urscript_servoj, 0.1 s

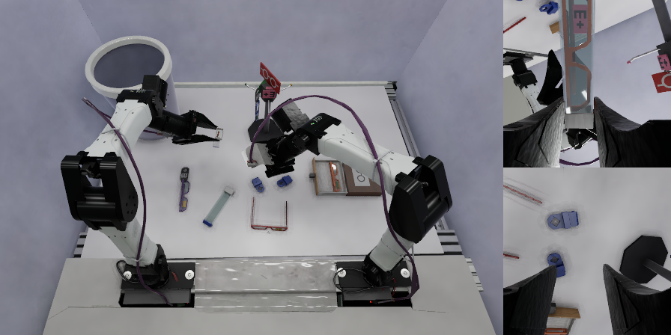R joints 39 100 82 -47 -24 -72, 299 -18 140, 5 55 -83, 89 35 29, 51. L joints -3 102 86 -61 47 -80, 350 144 220, 12 -74 -66, 92 -16 35, 30. Camera -112 42 851, 49 0 -87, -1 -100 0
servoj([0.6723, 1.7464, 1.4375, -0.8136, -0.4191, -1.2569]) # right
rq_move(103) # right
servoj([-0.0483, 1.7793, 1.5010, -1.0672, 0.8201, -1.3971]) # left
rq_move(167) # left

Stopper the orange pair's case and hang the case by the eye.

servoj([0.7319, 1.8575, 1.5325, -0.9667, -0.2170, -1.3004]) # right
rq_move(100) # right
rq_move(255) # left
